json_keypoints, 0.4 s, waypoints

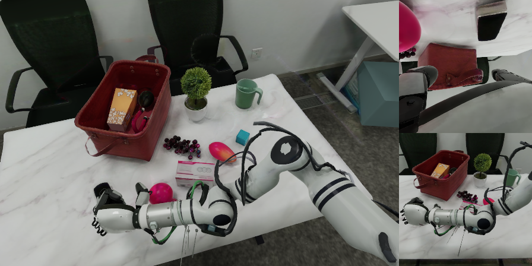R 503 287 126, 86 -11 -49, 18 98 9, 89, tips 8 32 158, 4 147 168, -5 87 92, -23 87 84, -42 90 82. Camera 158 229 764, 49 -33 -81, -57 -82 -1
{"arm": {"points": [399.9, 300.2, 184.8, 493.8, 233.2, 120.8, 513.1, 340.4, 130.3], "thumb": [7.6, 31.7, 158.1], "index": [4.2, 147.0, 168.1], "middle": [-5.3, 87.0, 91.6], "ring": [-23.1, 87.1, 84.1], "little": [-42.5, 89.6, 81.8]}}

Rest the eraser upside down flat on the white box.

{"arm": {"points": [393.1, 345.6, 104.8, 499.0, 278.4, 60.6, 509.9, 392.5, 61.9], "thumb": [7.6, 31.9, 158.1], "index": [4.1, 146.6, 168.1]}}
